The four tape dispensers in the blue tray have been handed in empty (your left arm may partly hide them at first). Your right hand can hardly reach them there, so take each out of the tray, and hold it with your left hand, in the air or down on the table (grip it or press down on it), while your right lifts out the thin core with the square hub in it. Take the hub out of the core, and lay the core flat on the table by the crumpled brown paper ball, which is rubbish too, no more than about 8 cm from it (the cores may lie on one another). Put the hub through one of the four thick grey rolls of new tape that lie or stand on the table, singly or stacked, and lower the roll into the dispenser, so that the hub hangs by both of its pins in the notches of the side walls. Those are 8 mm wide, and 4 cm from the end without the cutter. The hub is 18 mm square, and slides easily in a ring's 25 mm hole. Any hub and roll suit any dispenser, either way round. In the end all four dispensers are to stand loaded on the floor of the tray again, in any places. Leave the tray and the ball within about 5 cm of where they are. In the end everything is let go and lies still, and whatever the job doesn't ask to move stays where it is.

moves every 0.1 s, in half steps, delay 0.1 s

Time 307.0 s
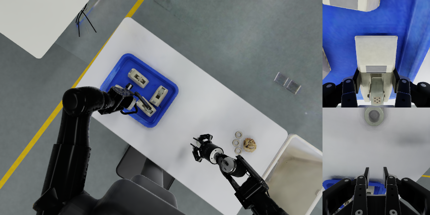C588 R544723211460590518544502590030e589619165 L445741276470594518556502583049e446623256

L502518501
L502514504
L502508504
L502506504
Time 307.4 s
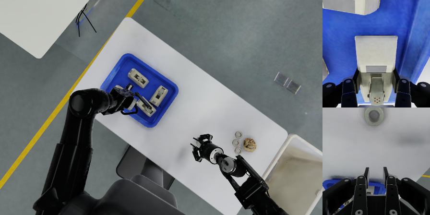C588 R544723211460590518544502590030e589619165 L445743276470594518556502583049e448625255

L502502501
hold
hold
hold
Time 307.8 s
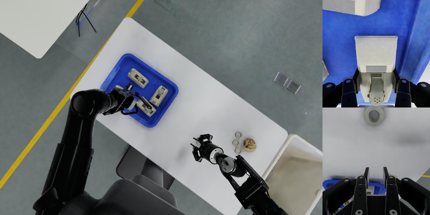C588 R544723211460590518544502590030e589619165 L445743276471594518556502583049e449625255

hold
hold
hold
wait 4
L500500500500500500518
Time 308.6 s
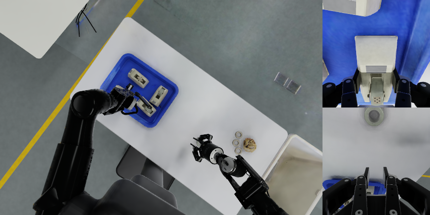C588 R544723211460590518544502590030e589619165 L445743276471594518556501583049e449625255

L500500500500500500518
L500500500500500500515
hold
hold
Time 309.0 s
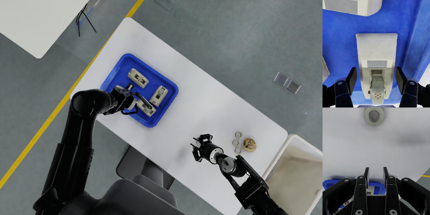C588 R544723211460590518544502590030e589619165 L445743276471594518556501583065e449625255

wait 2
L502480497
L507460492
L510438492499500502507
L513424494500500500507
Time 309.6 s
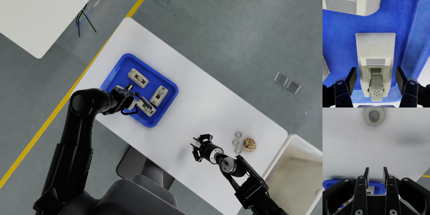C588 R544723211460590518544502590030e589619165 L445741275471594518556502583067e449622256

L512416495
L510410494e512410512
L508428495e515426506
L504448498
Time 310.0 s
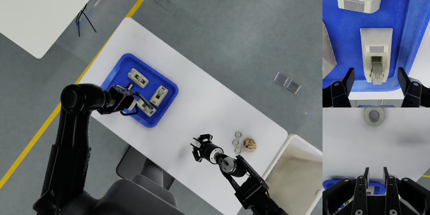C588 R544723211460590518544502590030e589619165 L447731275471594518556502583071e449614257

L501466498
L500480500
L499488502
L499492502
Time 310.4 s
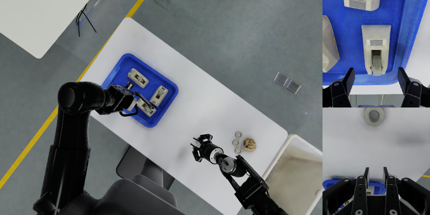C588 R544723211460590518544502590030e589619165 L447728274471594518556502583071e450610258

L499496502
hold
hold
hold
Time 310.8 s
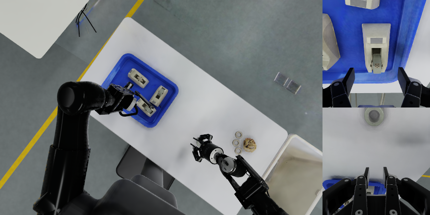C588 R544723211460590518544502590030e589619165 L447727275471594518556502583071e450609258

hold
L508506510503500499500e504506500
L529510538507504497500e515514498
L558516571512506491500e529526494
L591520601517512487500e541536490
L613518619521514484500e550542486
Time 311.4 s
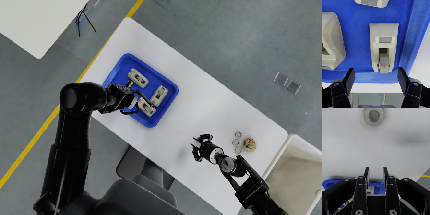C588 R544723211460590518544502590030e589619165 L450728279472594521557498582071e452610257

L623514617522516483500e551544484
L609508598518514485500e544538484
L582504570513510489500e532528489
L556502543509506493500
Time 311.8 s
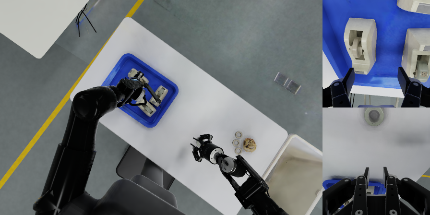C588 R544723211460590518544502590030e589619165 L462729292479593530560488579071e457614256

L535502523505504496500
L522502513
L513504505
L509504501
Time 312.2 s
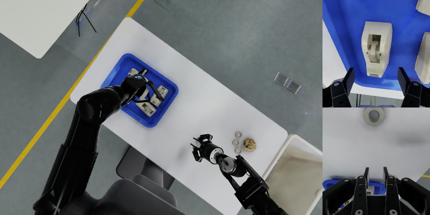C588 R544723211460590518544502590030e589619165 L467729297482592533562484577071e459616255

L505504499
L502502497
hold
hold
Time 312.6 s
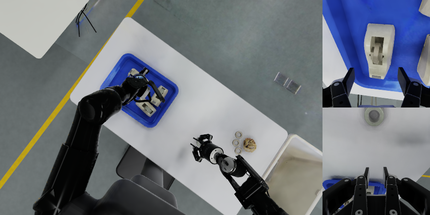C588 R544723211460590518544502590030e589619165 L468730297482592534562484577071e459616255

hold
hold
hold
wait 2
L498498503
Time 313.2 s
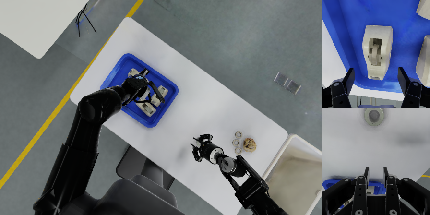C588 R544723211460590518544502590030e589619165 L468730296482593533562485577071e459616255

L499498506
L500498504
L500498504
L500498504
L500518507
L499538509
L498560511
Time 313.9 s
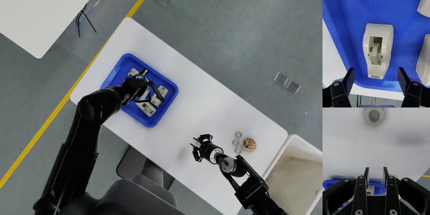C588 R544723211460590518544502590030e589619165 L467730297482592534562484577071e459617255

L496576507
L494576506
L493574508
L495562504498502499495
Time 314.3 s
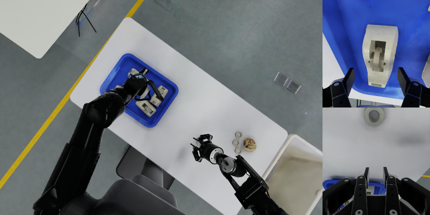C588 R544723211460590518544502590030e589619165 L467738299482592534561483577071e460625253

L495550501498502499495
L497536498498502499488
L499526495497500501490
L500518493497500501494
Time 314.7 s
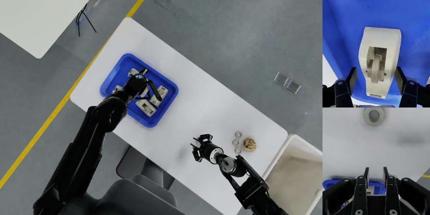C588 R544723211460590518544502590030e589619165 L466742300483592534561483577060e460631250

L500514493
L501510491
L501508491
L501506491
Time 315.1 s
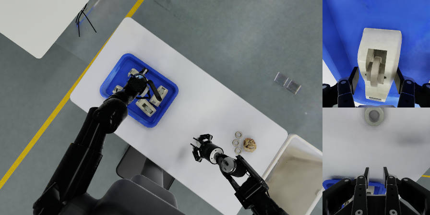C588 R544723211460590518544502590030e589619165 L466743300483592534561483577059e460633250

L500504493
L500502496
hold
hold
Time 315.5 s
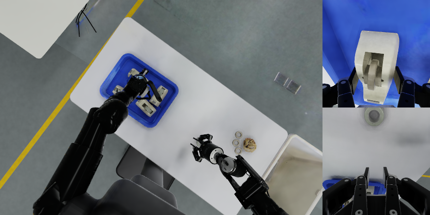C588 R544723211460590518544502590030e589619165 L466744299482593533562484577059e460633249

L500500500500500500460
L499500502500500500460
L499500502500500500460
L499500502500500500460
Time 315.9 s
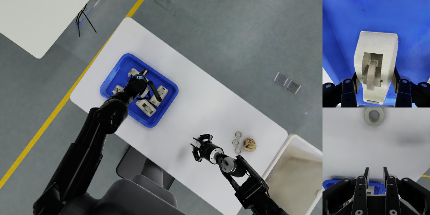C588 R544723211460590518544502590030e589619165 L466744299482593533562484577051e460633249

L499500502500500500460
L499476502
L499452502
L500430500
L501408510
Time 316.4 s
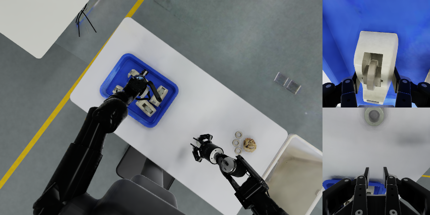C588 R544723211460590518544502590030e589619165 L466743298482593532562486577051e460631250

L503398511
L503394507
L507402500504506498490
L511408493504514498490
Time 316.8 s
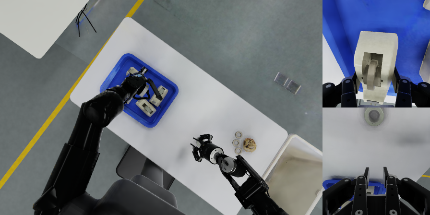C588 R544723211460590518544502590030e589619165 L466733299482593532562486577051e459620254

L519426479504528498490
L526442469503540499490
L535458456503550499490
L541470447503558499490
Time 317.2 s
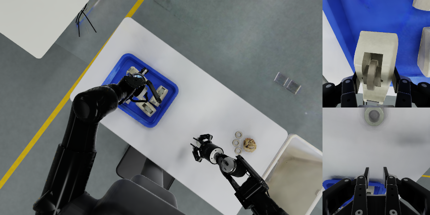C588 R544723211460590518544502590030e589619165 L468725295486593534571485569051e458610256

L545480440503564499490
L547484437503568499490
L549488434501572498490
L554490429501574498490
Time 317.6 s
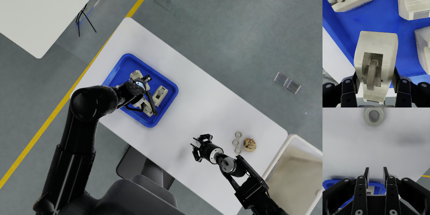C588 R544723211460590518544502590030e589619165 L473723289495593537586485550051e459606256

L555492428501574498490
L556492426501574498490
L556494426501574498490
L554494425501574498490
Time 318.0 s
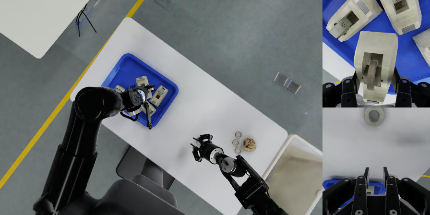C588 R544723211460590518544502590030e589619165 L479723281506593537596485523050e463604255

L554494425501574498490
L554494425501576498490
L554494425501576498490
L554494425501576498490
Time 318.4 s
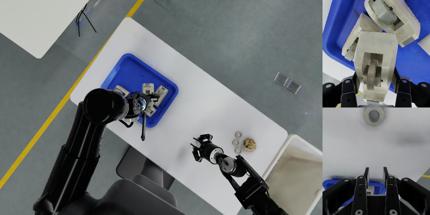C588 R544723211460590518544502590030e589619165 L485722272516593533599485495050e467603253

L554494425501576498490
L554494425501576498490
L554494425499576497490e527496486
L552494424499574497490e522498487
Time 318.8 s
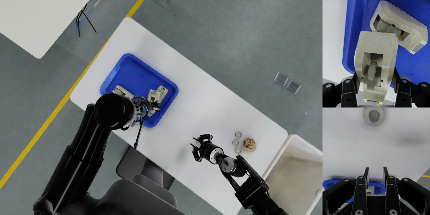C588 R544723211460590518544502590030e589619165 L491722264525593527593485467050e472603251

L552498424499574497490
L552500424501574498490
L552506424501574498490
L552512424501576498490e522514487
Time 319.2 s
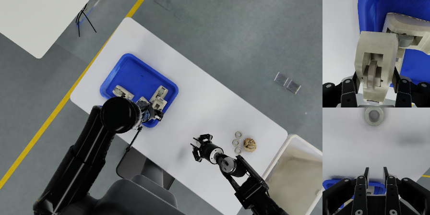C588 R544723211460590518544502590030e589619165 L496723256531593519582484445050e474603249

L552518424501576498490e518520490
L552522424501576498490
L551526421501576498490
L551528421501576498490
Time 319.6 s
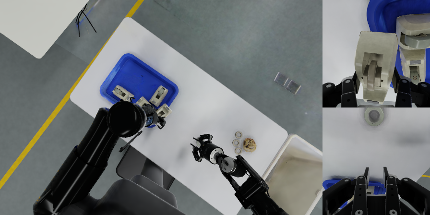C588 R544723211460590518544502590030e589619165 L503725246536593508559484421050e478606247

L551530421501574498490e521530484
L549530422501574498490e517532487
L549530422501574498490
L551530421501574498490
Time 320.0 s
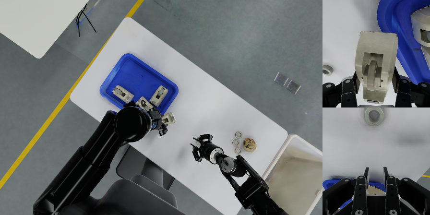C588 R544723211460590518544502590030e589619165 L509728237537593498534484407050e481609245

L550530423501576498490
L549530422501576498490
L549530422501576498490
L549530425501574498490
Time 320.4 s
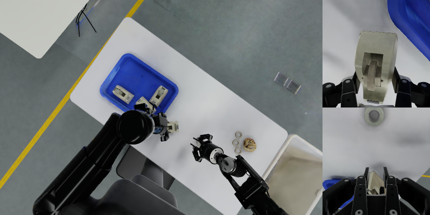C588 R544723211460590518544502590030e589619165 L514732227535593486506483402050e482613244

L548530426501574498490
L547530433501570498490
L539524446501556498490
L534524455501548498490
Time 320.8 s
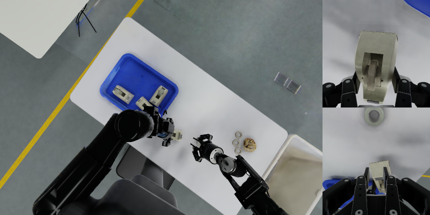C588 R544723211460590518544502590030e589619165 L518735219531593478481483403050e481618243

L529524464503540499490e475558499
L526522469501532498490
L520524477501524498490
L514524488501516498490
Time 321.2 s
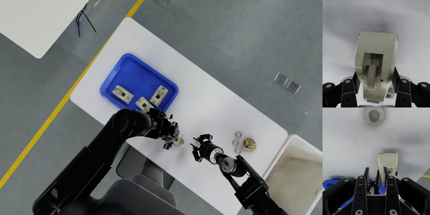C588 R544723211460590518544502590030e589619165 L521738213527593473464483408050e479625243

L512522491500512500490
L509522493500508500490
L508520495
L505520496e473540498
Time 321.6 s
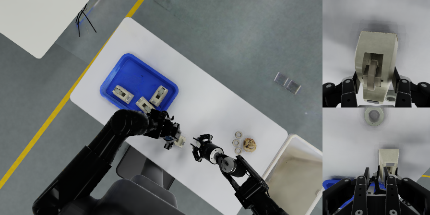C588 R544723211460590518544502590030e589619165 L522741212525593472459484410050e477629242

L505518496e473538498
L505512496
L503508502
L503504502
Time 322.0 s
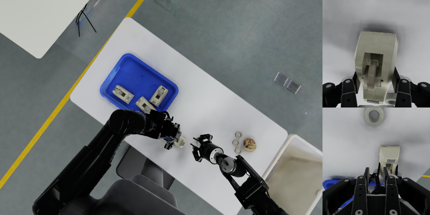C588 R544723211460590518544502590030e589619165 L522743212524593472458484411050e475633242

hold
hold
hold
hold
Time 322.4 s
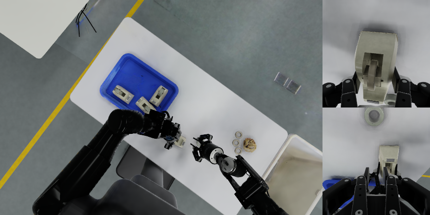C588 R544723211460590518544502590030e589619165 L523744212525593472458484411050e474635242

hold
hold
hold
hold
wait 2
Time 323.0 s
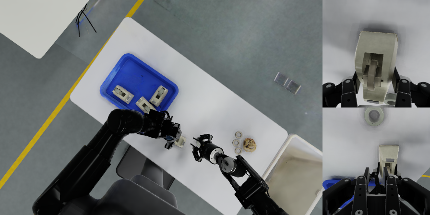C588 R544723211460590518544502590030e589619165 L523743212525593472458484411050e473635242

hold
hold
hold
L500500500500500500520
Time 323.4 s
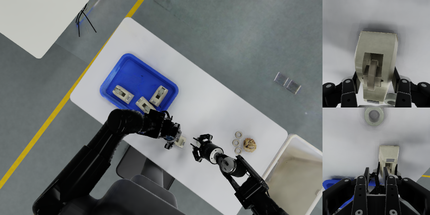C588 R544723211460590518544502590030e589619165 L523743212525593471458484411050e474635242

L500500500500500500520
L500500500500500500516
hold
hold
